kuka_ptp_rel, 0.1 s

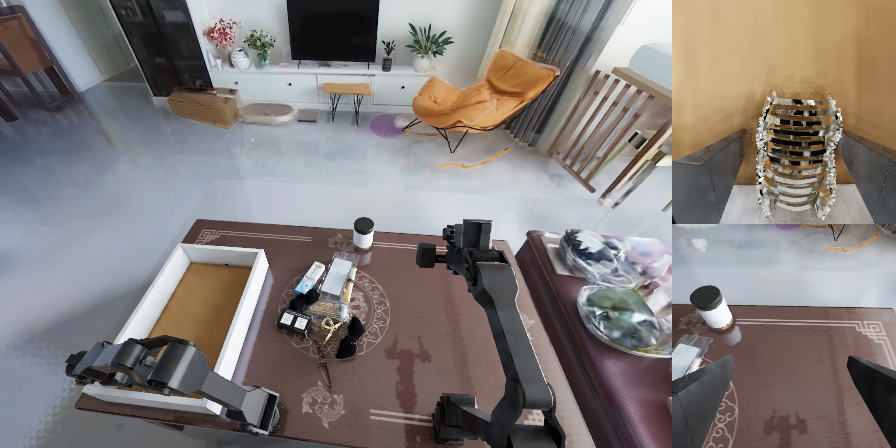R joints 0 70 74 -43 0 1, 357 -231 295, 77 0 -63, -2 -100 -2, 86. L joints 83 109 70 -50 12 86, 76 561 32, 21 0 -98, -6 -100 -1, 70. Camera -128 35 888, 70 5 -72, 5 -100 -1

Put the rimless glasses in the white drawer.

L: PTP_REL {A1 -0.25, A2 -1.24, A3 1.77, A4 -3.03, A5 0.00, A6 -0.28}
L: GRIP(70.5)
